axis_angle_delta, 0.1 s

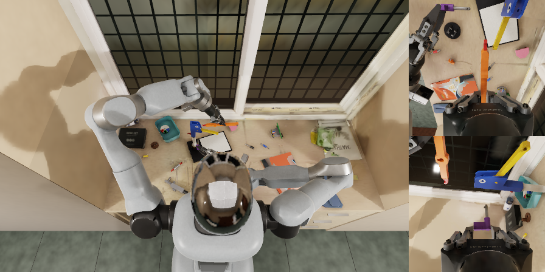R 382 75 278, 57 82 -7, 4 -11 -99, 33. L 472 -51 362, 2 -51 -86, 100 6 -1, 12. Camera -151 26 1309, 50 2 -86, 0 -100 -2

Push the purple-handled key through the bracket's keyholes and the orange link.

right position: 1.8 1.3 0.7; rotation: 0.84 0.37 -0.41 5.1; gripper: 0.0
left position: 1.4 -1.6 -2.7; rotation: -0.01 0.01 -1.00 5.5; gripper: 0.0
